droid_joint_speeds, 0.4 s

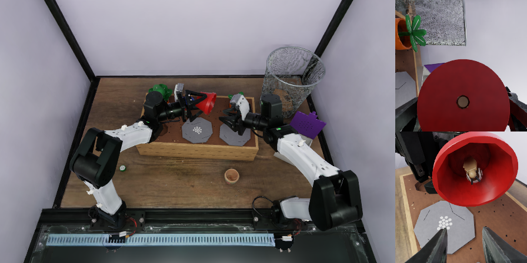R joints 15 74 48 0 -42 -19, 328 -96 234, 46 82 -34, 87 -49 0, 30. L joints -28 102 56 47 45 -88, 372 -19 253, 30 -95 0, -7 -2 100, 75. Camera -177 4 938, 53 0 -85, -1 -100 0

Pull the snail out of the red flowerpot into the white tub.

[0.00, 0.00, 0.00, 0.00, 0.01, 0.00, 0.68, 0.00, 0.01, 0.01, 0.03, 0.00, -0.02, 0.40]
